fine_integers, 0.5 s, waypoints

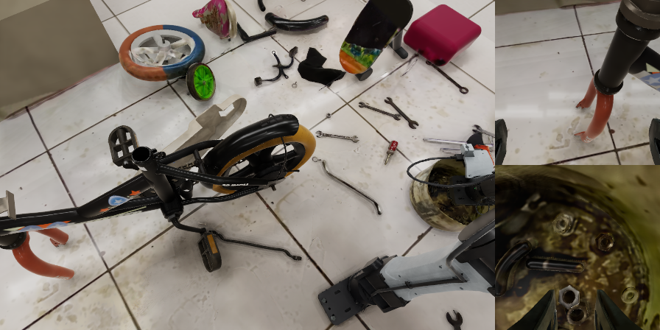R 78 -561 35, 14 -26 -96, -49 -86 17, 28. L 276 389 304, 84 0 -54, 0 -100 0, 98. Camera 112 17 702, 37 -19 -91, -45 -89 0
7800,-56094,3491,28133,-7149,2921,2758,27600,38868,30383,27582,67,14984,9820

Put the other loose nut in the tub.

7873,-55946,5842,28157,-7181,2862,3698,27597,38863,30386,27580,66,14984,9820
